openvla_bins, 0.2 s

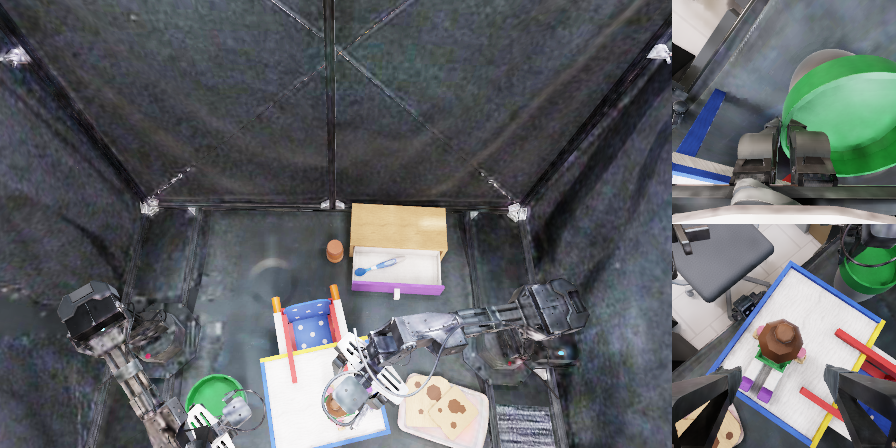R 31 325 869, -39 66 65, -71 -66 24, 64. L -241 476 1023, 23 19 96, -69 -66 29, 5. Camera 1260, 0 -43 -90

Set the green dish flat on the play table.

123 132 138 127 124 104 252 128 128 128 128 128 129 0
